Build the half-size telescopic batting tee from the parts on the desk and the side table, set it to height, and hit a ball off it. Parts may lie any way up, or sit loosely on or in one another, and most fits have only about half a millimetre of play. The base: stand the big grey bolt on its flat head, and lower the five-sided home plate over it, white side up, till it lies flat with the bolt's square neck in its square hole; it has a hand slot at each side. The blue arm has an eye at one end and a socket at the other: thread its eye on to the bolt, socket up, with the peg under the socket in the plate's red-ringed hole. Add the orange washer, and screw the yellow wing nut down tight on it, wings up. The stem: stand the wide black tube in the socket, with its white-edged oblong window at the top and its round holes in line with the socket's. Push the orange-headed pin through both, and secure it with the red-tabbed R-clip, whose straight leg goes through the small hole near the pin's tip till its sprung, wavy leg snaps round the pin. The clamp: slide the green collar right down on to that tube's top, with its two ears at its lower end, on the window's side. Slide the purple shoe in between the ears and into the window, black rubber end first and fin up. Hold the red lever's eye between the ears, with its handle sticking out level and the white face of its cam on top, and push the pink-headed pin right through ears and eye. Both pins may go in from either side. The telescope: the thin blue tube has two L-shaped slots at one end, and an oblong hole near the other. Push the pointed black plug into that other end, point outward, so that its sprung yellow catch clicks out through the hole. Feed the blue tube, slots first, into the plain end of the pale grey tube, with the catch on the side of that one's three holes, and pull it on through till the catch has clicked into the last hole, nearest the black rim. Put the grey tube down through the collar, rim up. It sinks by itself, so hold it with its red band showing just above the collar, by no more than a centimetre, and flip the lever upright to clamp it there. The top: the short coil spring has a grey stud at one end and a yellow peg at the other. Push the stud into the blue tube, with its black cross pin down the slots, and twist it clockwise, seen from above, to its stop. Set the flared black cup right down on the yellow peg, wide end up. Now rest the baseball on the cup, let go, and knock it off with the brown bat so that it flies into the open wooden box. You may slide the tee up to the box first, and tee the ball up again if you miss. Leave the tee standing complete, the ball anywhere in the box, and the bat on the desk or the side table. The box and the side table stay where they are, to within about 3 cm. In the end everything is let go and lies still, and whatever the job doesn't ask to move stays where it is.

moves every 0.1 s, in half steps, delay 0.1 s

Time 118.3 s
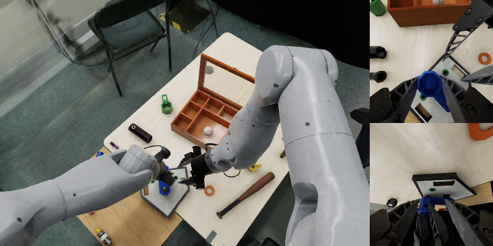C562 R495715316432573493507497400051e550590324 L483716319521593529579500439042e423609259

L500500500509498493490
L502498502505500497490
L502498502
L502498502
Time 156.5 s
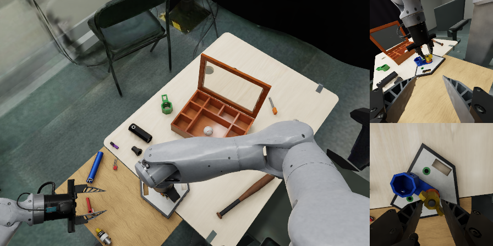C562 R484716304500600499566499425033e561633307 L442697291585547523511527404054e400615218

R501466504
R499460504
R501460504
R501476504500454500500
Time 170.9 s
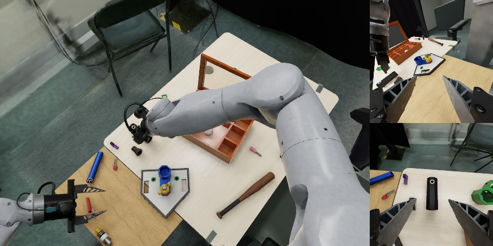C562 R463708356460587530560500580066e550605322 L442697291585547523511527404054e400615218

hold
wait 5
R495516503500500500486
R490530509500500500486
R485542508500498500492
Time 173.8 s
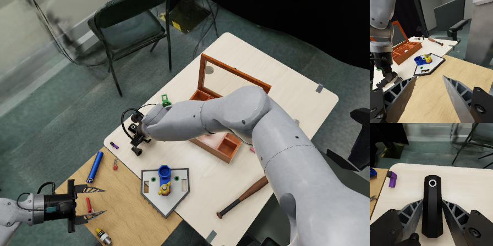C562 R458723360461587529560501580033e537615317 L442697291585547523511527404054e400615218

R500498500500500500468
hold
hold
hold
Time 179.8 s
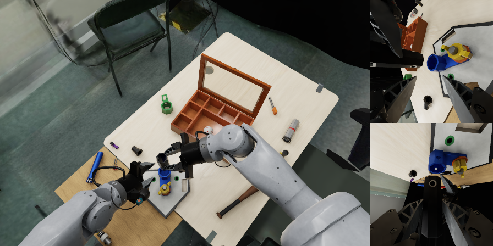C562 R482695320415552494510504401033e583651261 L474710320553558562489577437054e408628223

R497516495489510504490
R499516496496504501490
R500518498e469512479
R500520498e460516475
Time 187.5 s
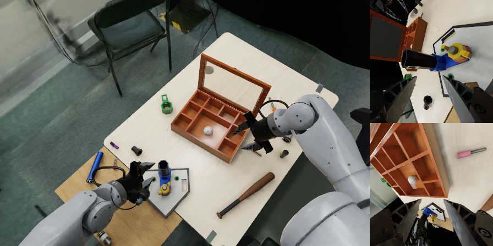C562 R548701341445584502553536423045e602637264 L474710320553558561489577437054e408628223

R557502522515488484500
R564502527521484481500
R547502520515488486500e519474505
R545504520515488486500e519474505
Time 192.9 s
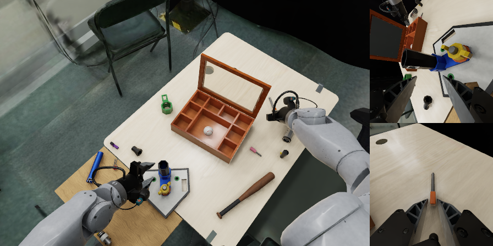C562 R593723384493577563599500512014e603630278 L474710320553558561489577437054e408628223

R500500500500500500491
R502500500500500500491
R500500500500500500491
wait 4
R500490500
R500480500
R504464501
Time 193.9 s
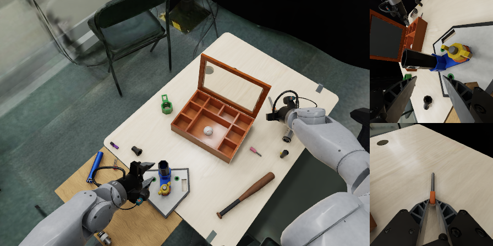C562 R592722384492577563599500512010e603629278 L474710320553558561489577437054e408628223

R504454499
R504454499
R505462497
R505480497
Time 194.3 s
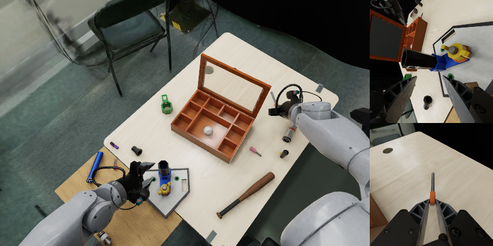C562 R593713384492577563599501512010e607625277 L474710320553558561489577437054e408628223

R502494498
hold
hold
hold
R499478494498498500491 L493484491498500502490
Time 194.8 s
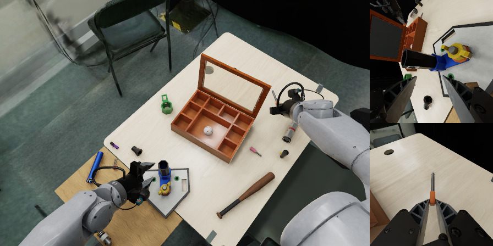C562 R593712384492577563599500512010e609623276 L474710320553558561489577437054e408627223

R497458491498496502491 L487470484498500502490
R496424485497492504491 L472444473499500504494
R496404477493490505491 L464426463499500508500
R494392475493488503491 L460412459499502508500
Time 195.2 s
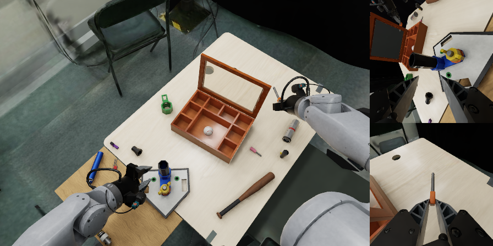C562 R591700382488578562599504514010e613616274 L472703315552561560487575435045e404623218

R495392473493488503491 L458408458499502508500
R492396466491488507491 L456408458499500508500
R492394464490488510491 L456406458499500508500
R487396455490484512491 L458410458499502508500
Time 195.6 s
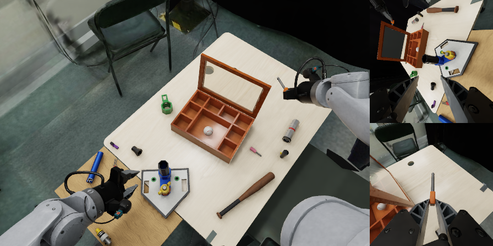C562 R589678377479581555597510523010e618607267 L464686305550565557482573434045e398611206

R484398451489482514491 L460414461499502508500
R480422452489482514491 L472438473
R475442455490484512491e511462486 L482460485
R471454455488486510491e510462490 L488474488500500502500
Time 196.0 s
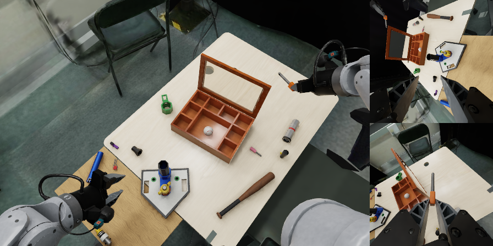C562 R584659368463581545591522534010e620604261 L458672298548567556479571433045e396602196

R483476469491490505491 L489482492
R471488471493490505491 L494490499
R451492463493488507491
R438488457492488511491
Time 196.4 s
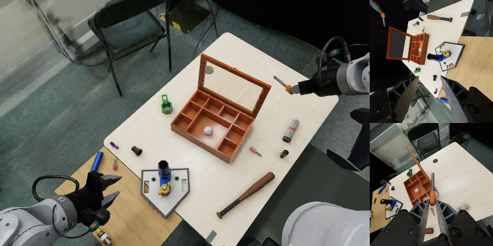C562 R578654360456582537587529540010e621599260 L457669297548568556478571433045e396600194

R462494471495492507491
R464502472493492503491
R449502465493492505491
R436502459493488507491
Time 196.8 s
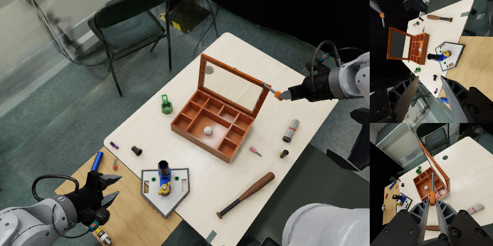C562 R568653354449581530583536544010e621598259 L457669297547568556478571433045e396600194

R460502471495492505491
R460504473495494505491
R447506469495492505491
R433506462493490507491
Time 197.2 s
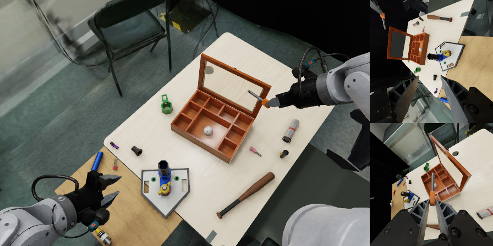C562 R558653348444580524578541547010e621597259 L457669297547568556478571433045e396600193

R455500476495494505491
R455502478497494504491
R442506472497492504491
R429506466497490506491
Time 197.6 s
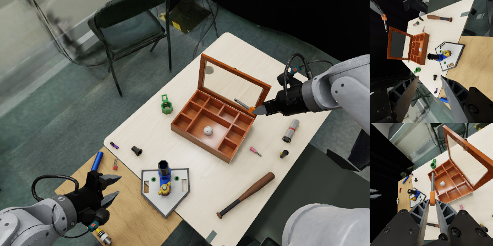C562 R548654342441579519575545549010e621598260 L457669297547568556478571433045e396600193

R453504478497494506491
R455506478497494504491
R443508476497494504491
R428508467495492505491
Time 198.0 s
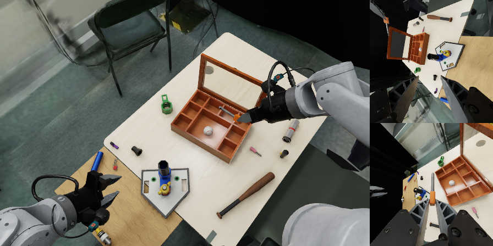C562 R537656337438577514572548550010e621597263 L457669297547568556478571433045e396600193

R453506478497494504491
R455508478497494504491
R443510476497494504491
R431512466495492505491e492504537
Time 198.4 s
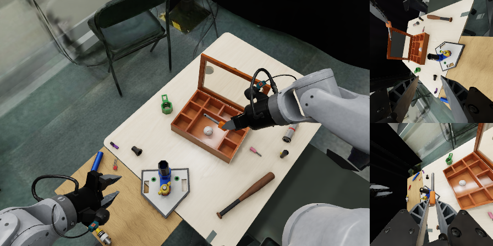C562 R527658332435575510568552552010e620596268 L457669297547568556478571433045e396600193

R453508476497494504491e494508525
R453502480499494504491
R441506476497494504491
R431512466495492505491
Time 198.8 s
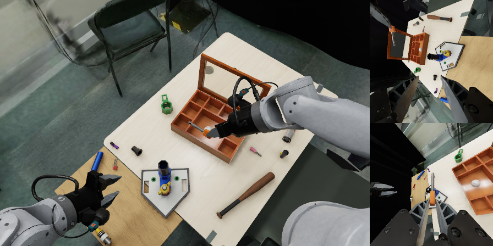C562 R516660327433574506565555553010e619596274 L457669297547568556478571433045e396600193

R453508478497492504491
R455510476498492502491
R444514474497494504491
R433518464495492503491
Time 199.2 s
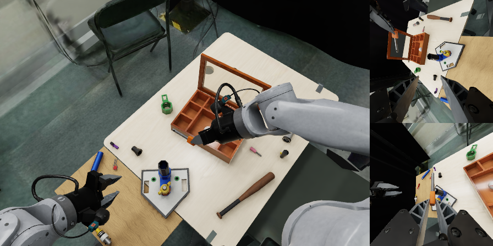C562 R505661323430571503561558554010e615593284 L457669297547568556478571433045e396600193

R456514472496494501491
R458518473496492501491
R446520472495494503491
R437526465496492501491
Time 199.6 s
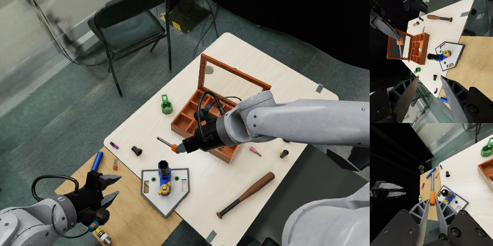C562 R494664318428569498558561554010e609588295 L457669297547568556478571433045e396600193

R458520473498492502491e445464560
R458520473498492502491e435460560
R446518481500494502491
R434524469497490504491
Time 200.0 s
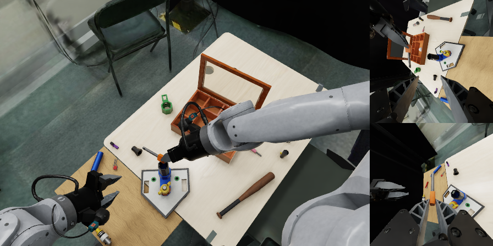C562 R484668313426568494554564555010e597582307 L457669297547568556478571433045e396600193

R458522473496492501491
R462522475496494501491e430484539
R457518480498496502491e425482538
R457520476500492500491
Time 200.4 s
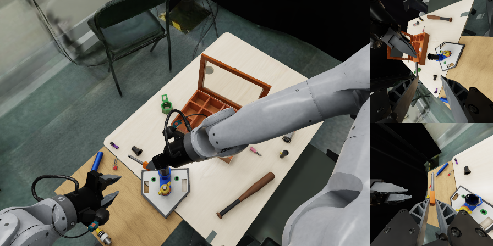C562 R474671308425566490551567555010e584580316 L457669297547568556478571433045e396600193

R463514479500494502491
R472514483e446492519
R485508491498498502491e455482513
R487506494
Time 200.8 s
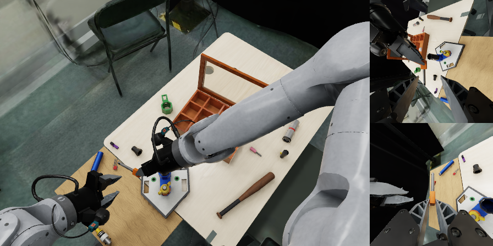C562 R468674304425565487549568555010e573579320 L457669297547568556478571433045e396600193

R484506497
R485506493500498502491
R487506494e462488508
R487506496e456482507
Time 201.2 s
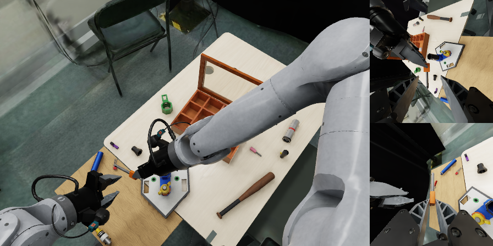C562 R465675303424564486548568555010e568578322 L457669297547568556478571433045e396600193

R485506493502496500491
R487504496
R494502499
Re488492500
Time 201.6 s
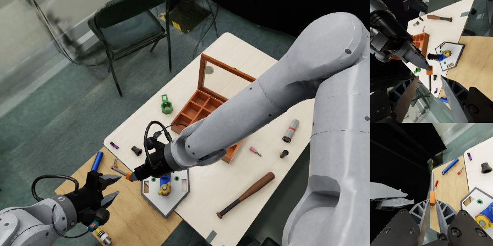C562 R463676302424564485547568556010e562576323 L457669297547568556478571433045e396600193

Re488492500
hold
hold
hold
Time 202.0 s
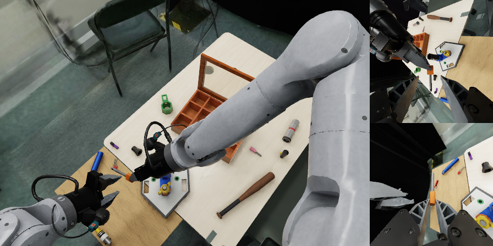C562 R463676302424564485547568556010e561575323 L457669297547568556478571433045e396600194

hold
L507510507500498500484
L513518516500498498484
L519524518500500498491
L516526515
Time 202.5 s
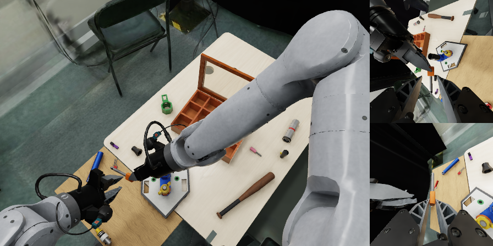C562 R463676302424564485547569556010e561575323 L458670299547567557479571433030e396601196

L514520511
L511516508498498498500
L511514508
L511514508
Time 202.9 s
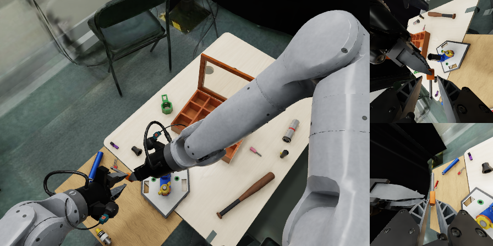C562 R463676302424564485547569556010e561575323 L460674302547567557480571433030e396604200

L509512508
L507514507
L509514508
L508510503
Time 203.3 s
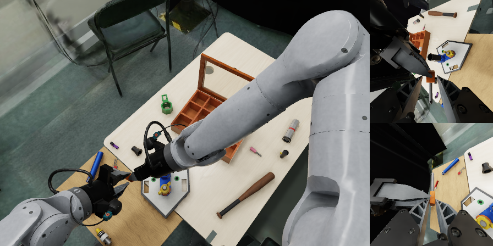C562 R463676302424564485547569556010e561575323 L462675303547567557480571433030e396605202

L504506501
L502504500
L502504500
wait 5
L500502500500500500470
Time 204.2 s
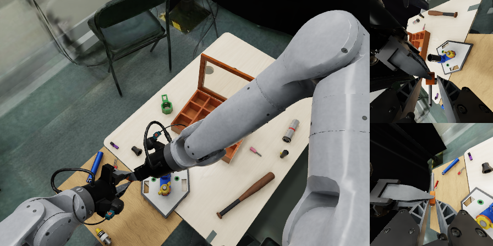C562 R463676302424564485547569556010e561575323 L462676304547567557480571432030e396606203

L500500500500500500470
L500500500500500500482
L500500498500500500482
L500500498500500500482
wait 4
R500500500500500500514
R500500500500500500510
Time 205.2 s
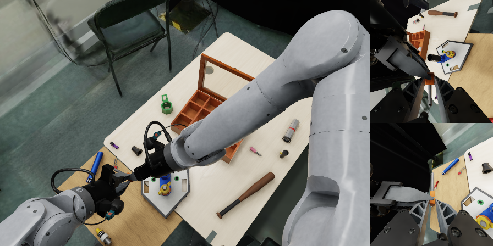C562 R463676302424564485547569556011e561575323 L462676304547567557480571433018e396606203

R500500500500500500507
hold
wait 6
R510492502
R520484503
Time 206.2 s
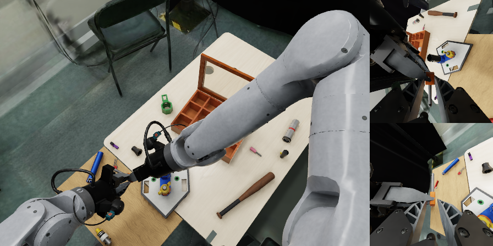C562 R463676303424564485547568556019e561575323 L462677304547567557480571432018e396606203

R532472505
R537466508e540462482
R535466510e538466482
R531470509
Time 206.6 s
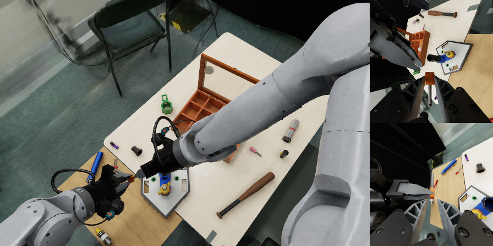C562 R469671304424564485547569556019e567570320 L462677304547567557480571432018e396606203

R515482505
R504492503
hold
hold
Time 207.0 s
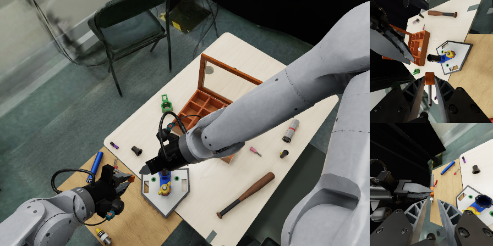C562 R472668305424564486547568556019e571568319 L462677304547567557480571432018e396605202

L485488491
L472478483
L446462471
L432448460
L416442457
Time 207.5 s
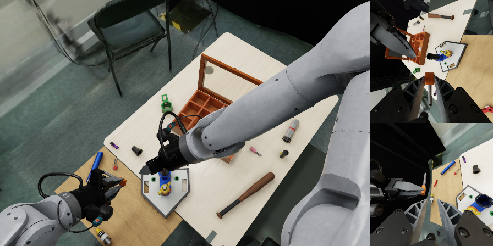C562 R472668304424564485547568556019e571567319 L456671299548567556480571432018e396601195

L416438455
L415438453
L415438453
L414440455
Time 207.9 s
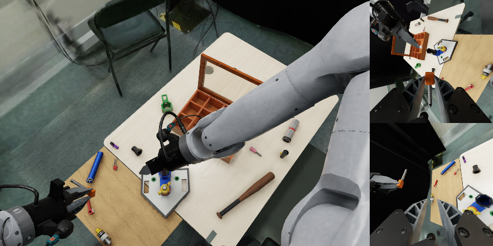C562 R472668304424564485547568556019e571567319 L440659289549567556480571432018e399591179

L412440457
L412438455
L412438455
L414440455
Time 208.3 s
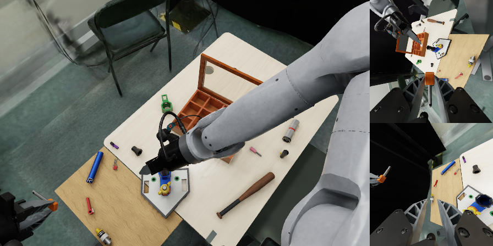C562 R472668304424564485547568556019e571567319 L424647279549567556480571432018e405585168

L418442458
L434454469
L451466477
L478484488
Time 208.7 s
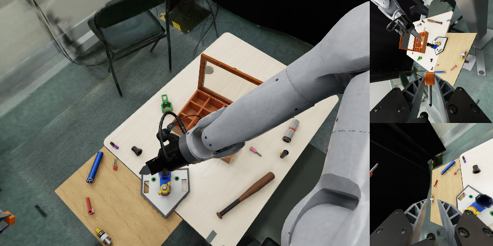C562 R472668304424564485547568556019e571567319 L410637271548567556480571432018e408583163

L490494496
hold
hold
R511496504506498503530
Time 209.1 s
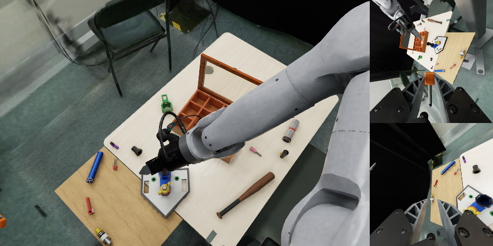C562 R472668304424564485547568556019e572567318 L408636270547567557480571432018e409583162

R523492510513498506530
R539482519522500512519
R551476523530500517500
R558472528533500520500
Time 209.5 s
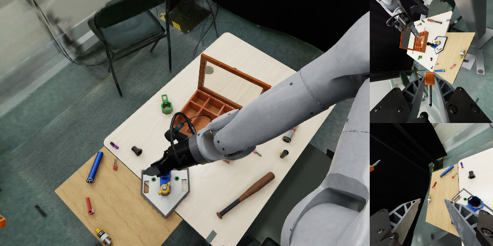C562 R478666306421560491541563566049e578566315 L408636270547567557480571432018e409583162

R560472530533500520500
R558470530533500520500
R558470530533500520500
R560470530533500520500
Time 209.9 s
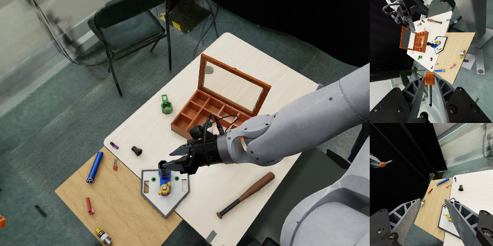C562 R490661311413549503531550581049e590565308 L408636270547567557480571432018e409583162

R560472530533502520500
R561474533535500518500e531496471
R562476531535500518500e533502471
R561474533535500518500
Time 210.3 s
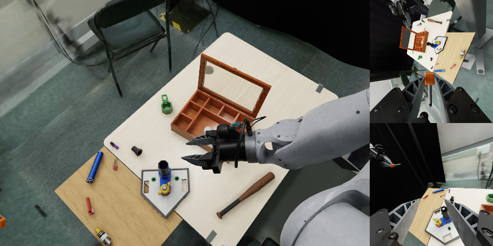C562 R502655316407534511523533591049e597564302 L408636270547567557480571432018e409583162

R562476531533500518500
R558480530536498516500e536520470
R554484528536496514500e543530465
R542482529538496513500
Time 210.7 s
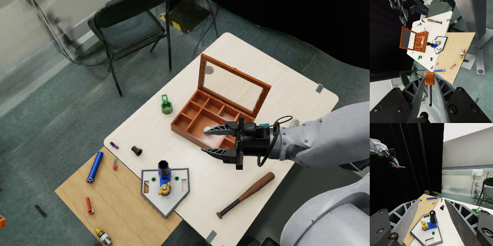C562 R514650320403519515518512598049e603566297 L408636270547567557480571432018e409583162

R536486528539492509500
R524494524538490504500
R512496526538490500500
R494502521537488496500
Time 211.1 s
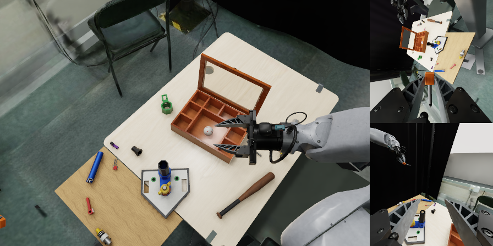C562 R521649324401512512510486598049e610573291 L408636270547567557480571432018e409583162

R485512518536488490500
R472520511533488485500
R464524508530486481500
R455526504526486478500
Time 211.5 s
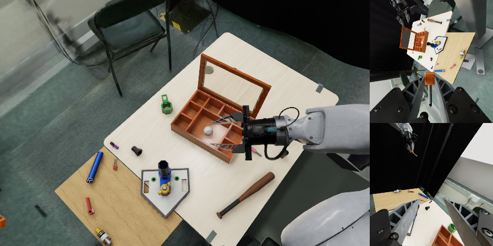C562 R517654326402520505497462592049e611578290 L408636270547567557480571432018e409583162

R447528501524486476500
R440530496523486473500
R438530495523486473500
R436528493522486475500
